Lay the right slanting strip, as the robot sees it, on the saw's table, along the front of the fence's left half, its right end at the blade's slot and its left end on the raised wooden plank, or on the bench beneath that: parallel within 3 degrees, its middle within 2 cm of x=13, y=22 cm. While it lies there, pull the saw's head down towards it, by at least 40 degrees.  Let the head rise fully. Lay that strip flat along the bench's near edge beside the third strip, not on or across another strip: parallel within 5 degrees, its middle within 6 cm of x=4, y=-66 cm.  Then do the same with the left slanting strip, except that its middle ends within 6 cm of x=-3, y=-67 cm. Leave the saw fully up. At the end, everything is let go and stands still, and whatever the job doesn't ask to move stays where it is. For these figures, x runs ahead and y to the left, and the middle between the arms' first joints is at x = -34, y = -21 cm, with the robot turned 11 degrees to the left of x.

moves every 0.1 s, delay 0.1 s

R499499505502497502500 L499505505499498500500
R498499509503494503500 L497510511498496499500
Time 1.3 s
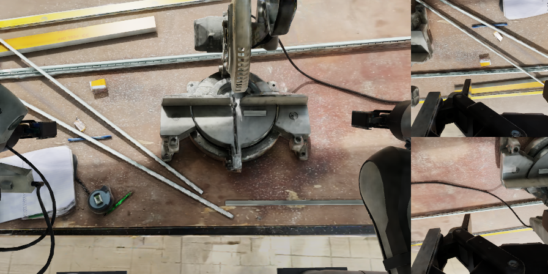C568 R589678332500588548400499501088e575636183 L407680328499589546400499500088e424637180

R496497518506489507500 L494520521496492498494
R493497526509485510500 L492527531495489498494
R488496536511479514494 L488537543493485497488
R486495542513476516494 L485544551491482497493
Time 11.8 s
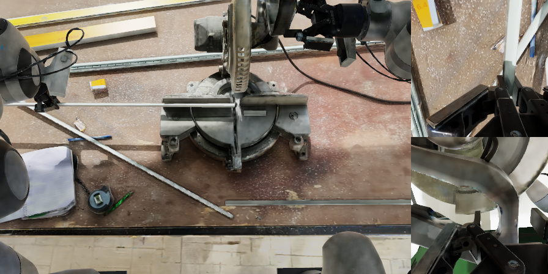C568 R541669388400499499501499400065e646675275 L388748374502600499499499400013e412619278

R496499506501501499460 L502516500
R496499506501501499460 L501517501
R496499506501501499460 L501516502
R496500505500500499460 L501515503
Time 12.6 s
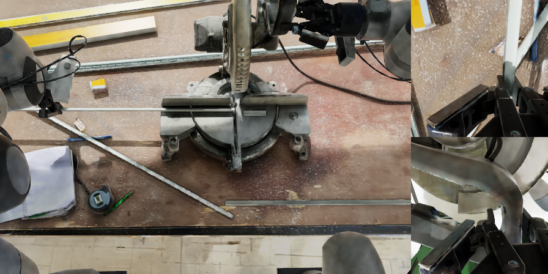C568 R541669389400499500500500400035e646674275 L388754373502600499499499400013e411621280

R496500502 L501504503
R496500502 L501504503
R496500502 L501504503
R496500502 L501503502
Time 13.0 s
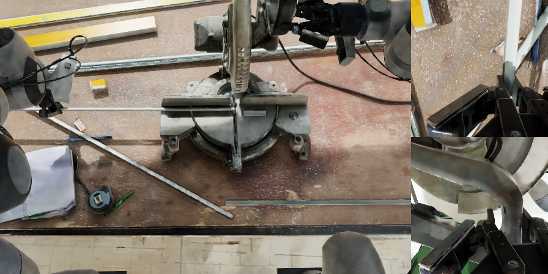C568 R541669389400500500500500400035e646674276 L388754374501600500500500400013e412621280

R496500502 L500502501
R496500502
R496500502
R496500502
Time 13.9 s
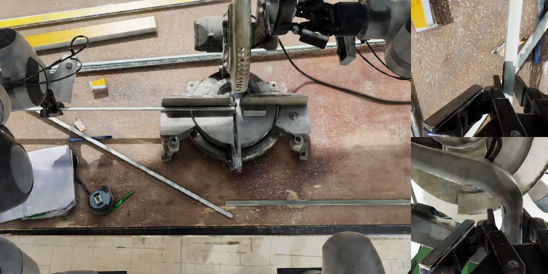C568 R540669389400500500500500400035e646673275 L388755374501600500501500400029e412621281

R497512460501499500490 L500500500500500500505
R497514455503497499490
R497516450504496499490
R497518445505494499490 L500499500
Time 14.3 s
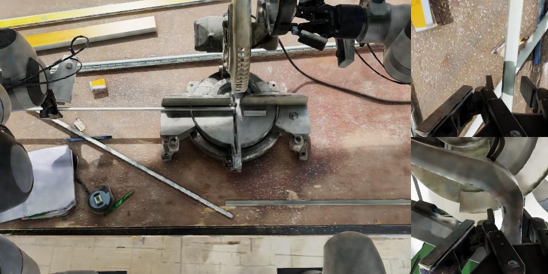C568 R540669389400499504496502400035e647673273 L388755374501600500501500400040e412621281

R498521439508494499490
R498523434509494499490 L500498500
R498529426513493499490e518515449
R498534421516493500490e519518444 L500498500
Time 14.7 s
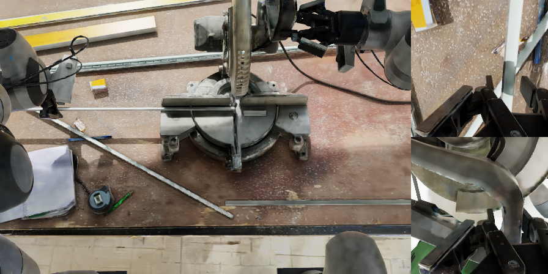C568 R540670384400500505495509401035e648673269 L388755374501600500501500400040e412621281

R498541415518493500490 L500498500
R498546412520494500490 L500498500
R499554410521494499490 L500497500
R499561410523494499490e514533430 L500497500
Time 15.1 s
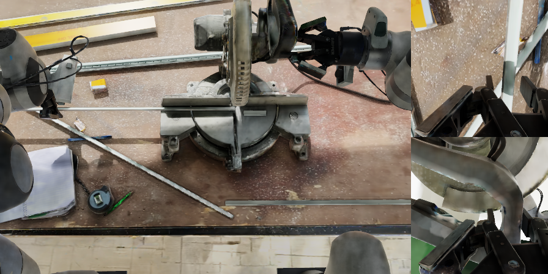C568 R540675372400499504496526404035e651674259 L388755374501600500501500400040e412621281

R499570410524495498490e510534429 L500497500
R499578412525495498490 L500497499
R499583419524496497490 L500497499
R499586427523497496490e500528440 L500498498500500501500
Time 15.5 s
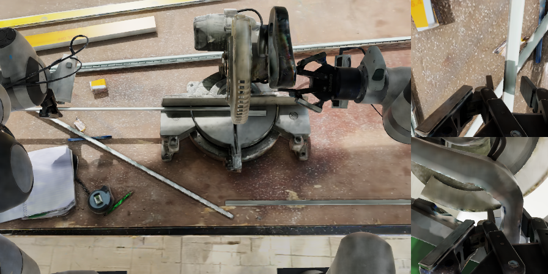C568 R540685355400496502496551414035e654680245 L388755375501600500501500400040e412621281

R499585438518498496490e498520450 L500497498
R500583447514498495490 L500498498
R500574459507499493490 L500498498
R500566468501499493490 L500499497
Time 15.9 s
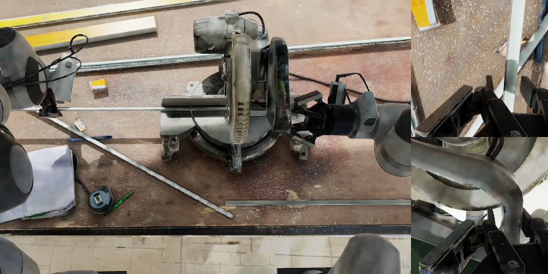C568 R540701340400493500496570428035e654686233 L388754375501600501501500400040e412621280

R500545481498500492490 L500500497
R501527491496500492490 L500500497
R501505504491499492490 L500500497
R501488513486499492490 L500500497
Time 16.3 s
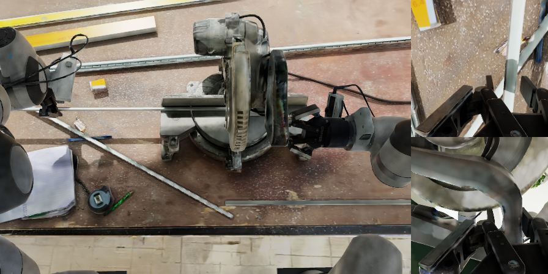C568 R540707337400493500495572430036e654688230 L388754375501600500501500400040e412621280

R500473524479499492490 L500499498
R500464532475498494490e499464531 L499499498
R500460540472498494490e497457540
R499461544470497494490
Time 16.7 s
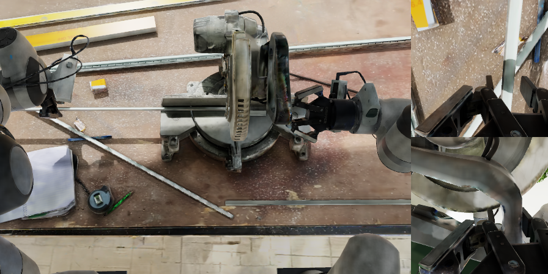C568 R540694346400494501496557418035e654684236 L388754374500600500501500400040e412621280

R498465547470497493490
R498469548470496493490
R498474550470496494490 L500501501500500500460
R497478549469495495490 L500501501500500500460
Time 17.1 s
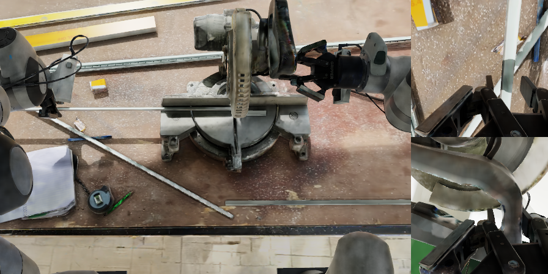C568 R540677366400496504495529405035e652672253 L388753374500600500501500400040e412620280

R497485544474494496490 L500501501500500500461
R497490538479493496490e481485545 L500501501500500500477
R496496525487492497490e485495536 L500501501500500500488
R497500513492491499490 L500501501500500500488
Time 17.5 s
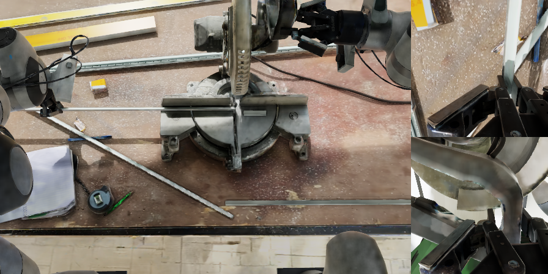C568 R540669388400499506494505400034e645664269 L388753374500600500501500400013e412620280

R497503499496492499531 L500501500500500500488
R498503502496496500531 L500500501
R498503503496498499532 L500493501
R499503502497499499524 L500486500
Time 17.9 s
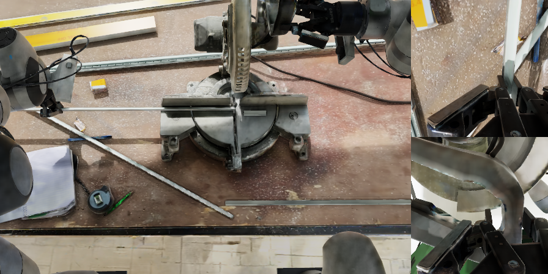C568 R539668389400499500500502400047e643663275 L388753374500600500501500400013e412620279

R504504502498500499512 L500473497
R509505502 L500462493
R510505502 L500461490500500499490
R508504500 L500464488
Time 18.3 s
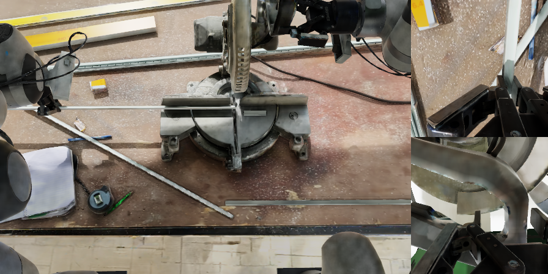C568 R538668389400500499501500400065e642663276 L388748373500600499501499400013e413619276

R505502498 L500477490
R502500497 L501488493
R500499496 L501496495
R499498496 L501499497
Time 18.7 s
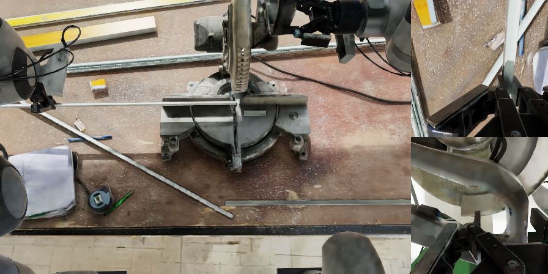C568 R540670390400502500500500400065e642663276 L388741371501600500502500400012e414616271

R499498496
R499497496
R498498497 L500498500
R499498498 L500498500
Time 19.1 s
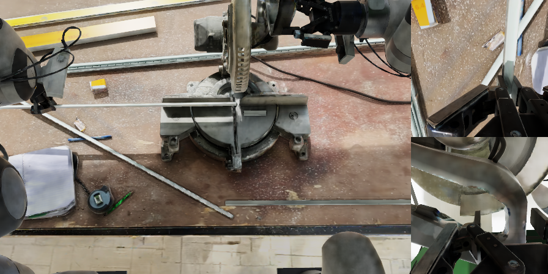C568 R540669390400500500500500400065e643664276 L388741370501600499502499400013e414616271

hold
hold
hold
hold
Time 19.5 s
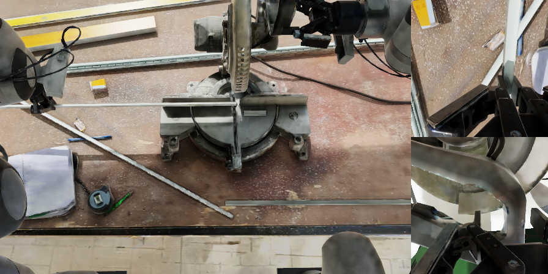C568 R540669389400500499501500400065e643665276 L388741370501600500501500400013e414616270

hold
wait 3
L509500495
L517500489
L533500477
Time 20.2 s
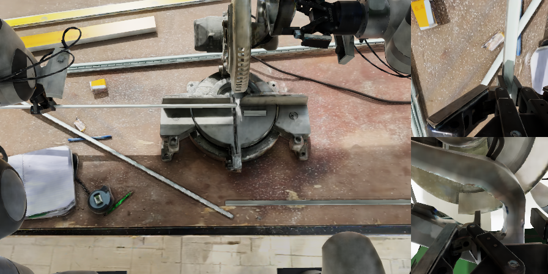C568 R540669389400500499501500400065e643665276 L389741369501600499500499400013e414615269

L546498469
L563497458
L573496450502498500490
L578496444503497501490
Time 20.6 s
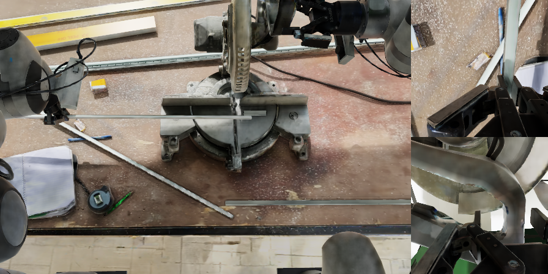C568 R540669389400500499501500400065e643665276 L402741360502600498499498400013e417613262

L579496441503497501490
L579496442503497500490
L579495444503497500490
L580496449503497499490
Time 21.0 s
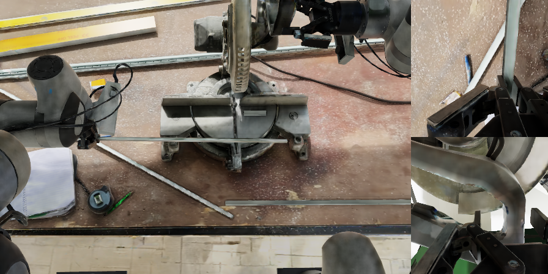C568 R540669389400500499501500400065e643665276 L426741343501600497499497400013e422610246

L582496453503497499490
L585497459503497499490
L588498464503497499490
L591499471503497499490
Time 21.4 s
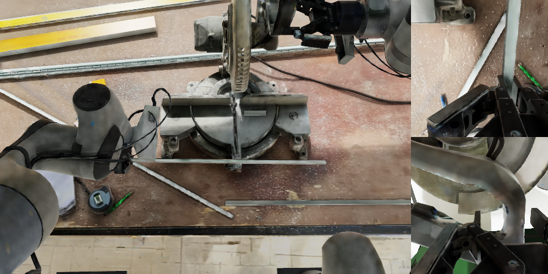C568 R540669389400500499501500400065e643665276 L450741327501600498499498400013e425610233

L593500477502497499490
L595501484501497499490
L600502491500497498490
L605505498499497497490
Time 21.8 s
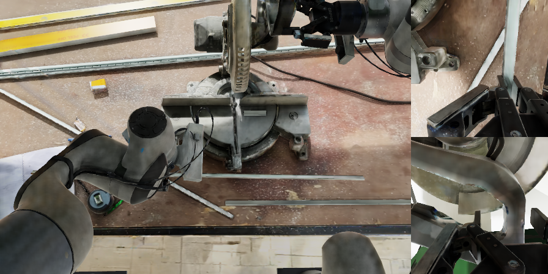C568 R540669389400500499501500400065e643665276 L475740318499600502499502400013e428611231

L609509503498497497490
L611512506497498497490
L613513508496498497490
L614514508496498496490
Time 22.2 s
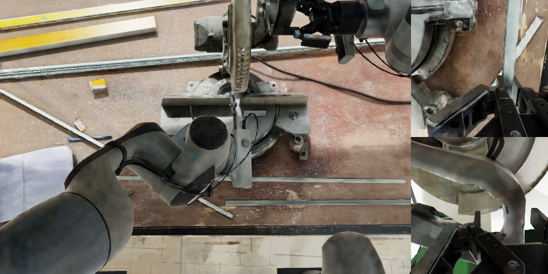C568 R540669389400500499501500400065e643664276 L503740316499600504499504400013e433611242

L614514507495497497490
L613514505495497497490
L612514504495497499490
L611514505496497499490
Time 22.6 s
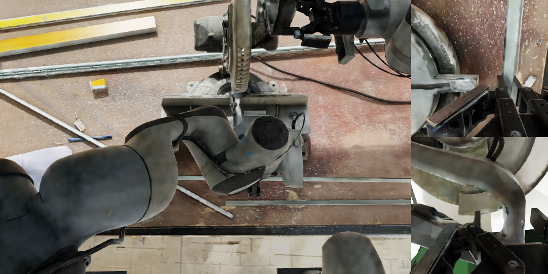C568 R540669389400501499501500400065e643664276 L533741316501600504499504400013e443617263

L610515506496497500490e569555548
L609516507497496500490e576561535
L608518508498497501490
L601524506499497502490
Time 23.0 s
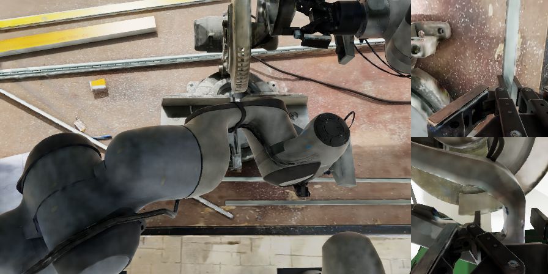C568 R540669389400501499501500400065e643664276 L562743316503600501499501400013e458629275

L593531507499497502490e576580508
L577540510499496501490e568578502
L564547510499496501490
L549547505499497501490
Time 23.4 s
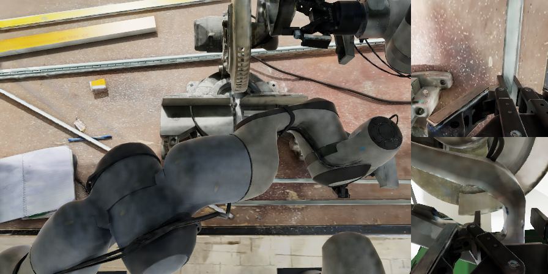C568 R540669389400501499501500400065e643664276 L586748317502600502499502400013e476645278

L538544503498497500490
L526540503498497500490
L516537503498497500490e523537491
L511533502e519529488
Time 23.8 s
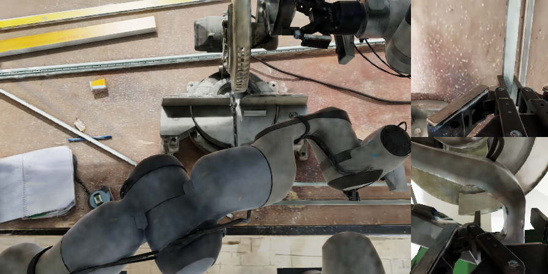C568 R540669389400501499501500400065e643664276 L595760317502600501500501400013e485659277

L509530501
L512526498
L513525497
L512524498e513521490
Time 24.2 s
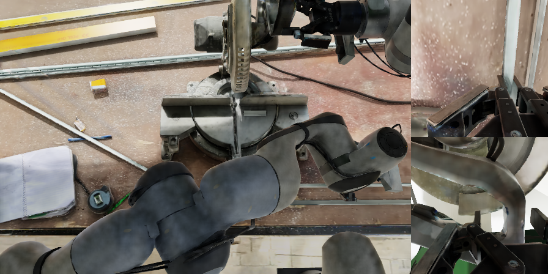C568 R540669389400501499501500400065e643664276 L595766318500600500501500400013e489663275

L511523500e513520489
L510519500
L511514498
L512511497
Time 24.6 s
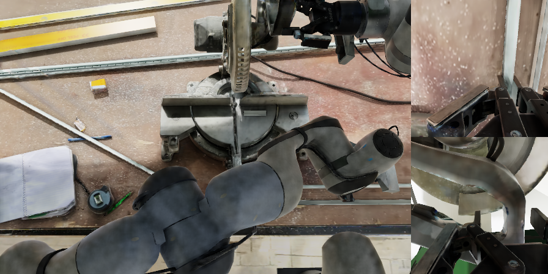C568 R540669389400501499501500400065e643664276 L595769318500600500501500400013e490664273

L511510498
L510511500
L509512499
L508511499
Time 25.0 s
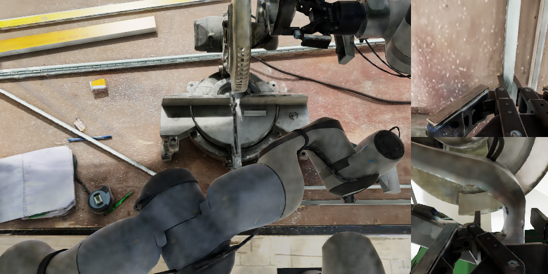C568 R540669389400501499501500400065e643664276 L596769318501600500501500400013e491665273

L507509499
L505504500
L502500501
L500497501
